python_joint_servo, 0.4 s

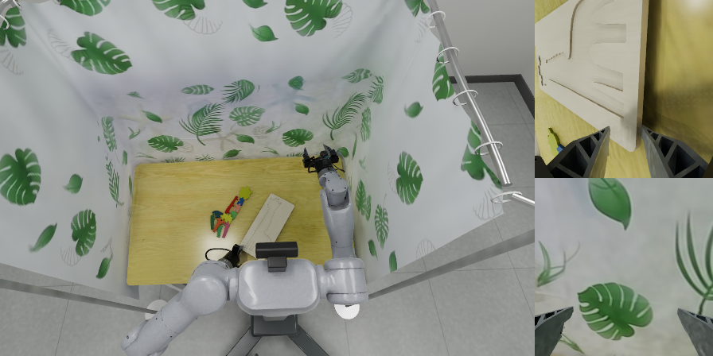R joints -81 -75 89 -117 19 49 -2, 560 -190 324, 96 15 -25, 15 -99 -1, 78. L joints 143 -42 -76 -126 69 9 -13, 223 146 28, 65 -38 -66, -58 33 -75, 23. Camera -129 26 1401, 46 -1 -89, -4 -100 -1
right.servo_j([-1.406, -1.315, 1.553, -2.035, 0.338, 0.854, -0.026])
right.gripper.move(0.078)
left.servo_j([2.493, -0.732, -1.323, -2.198, 1.208, 0.156, -0.220])
left.gripper.move(0.023)

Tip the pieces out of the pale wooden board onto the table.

left.servo_j([2.754, -0.637, -1.486, -2.303, 1.169, 0.192, -0.149])
left.gripper.move(0.024)
